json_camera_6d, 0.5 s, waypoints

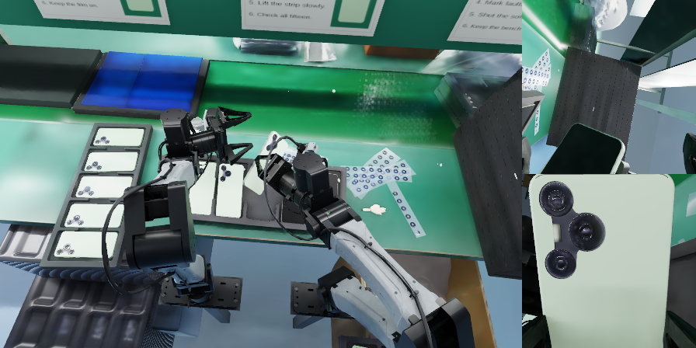R 19 -19 752, -52 -43 74, 59 45 67, 70. L -37 -110 776, 92 -28 26, -1 -69 -73, 97. Camera 832, 1 -51 -86
{"right": {"position": [0.019, -0.019, 0.752], "rotation": [0.618, -0.786, -0.022, 0.593, 0.447, 0.670], "gripper": 0.070}, "left": {"position": [-0.037, -0.110, 0.776], "rotation": [-0.383, -0.669, 0.637, -0.010, -0.687, -0.727], "gripper": 0.097}}

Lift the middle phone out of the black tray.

{"right": {"position": [0.027, -0.044, 0.740], "rotation": [0.608, -0.716, 0.343, 0.208, 0.560, 0.802], "gripper": 0.060}, "left": {"position": [-0.037, -0.109, 0.776], "rotation": [-0.382, -0.670, 0.637, -0.010, -0.686, -0.727], "gripper": 0.098}}
